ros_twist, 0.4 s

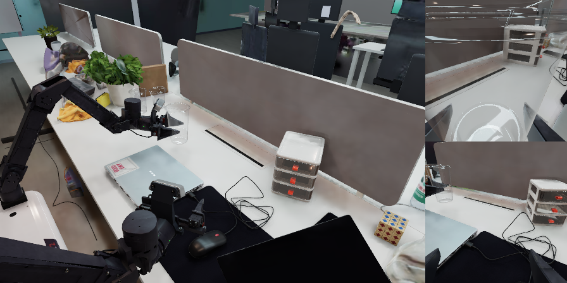R 333 -212 173, 88 48 -4, 48 -88 0, 86. L 566 167 133, 72 -68 -11, -69 -73 3, 75. Camera 69 -636 641, 55 65 -52, 76 -65 0

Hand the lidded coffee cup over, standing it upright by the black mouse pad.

right_twist: {linear: {x: 0.174, y: 0.149, z: 0.022}, angular: {x: -0.06, y: 0.10, z: 1.04}}
right_gripper: {position: 0.086}
left_twist: {linear: {x: -0.056, y: -0.116, z: 0.046}, angular: {x: -0.02, y: 0.00, z: -0.78}}
left_gripper: {position: 0.068}
